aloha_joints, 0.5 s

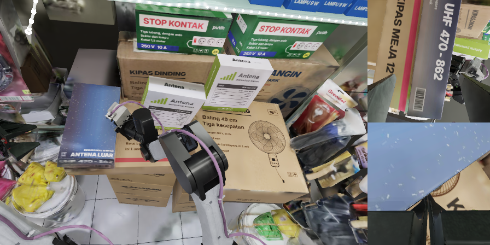R joints 33 128 64 45 -18 -24, 446 151 237, 58 75 -32, 81 -50 29, 0. L joints 56 133 88 -47 75 6, 344 412 279, 80 -54 -26, 17 -20 96, 87. Camera -2 4 914, 57 -12 -81, 0 -99 15
[0.982, 2.313, 1.528, -0.813, 1.312, 0.102, 1.00, 0.582, 2.239, 1.121, 0.779, -0.310, -0.420, 0.00]

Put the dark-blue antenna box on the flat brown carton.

[0.985, 2.316, 1.536, -0.818, 1.318, 0.101, 1.00, 0.654, 2.269, 1.200, 0.751, -0.303, -0.383, 0.00]
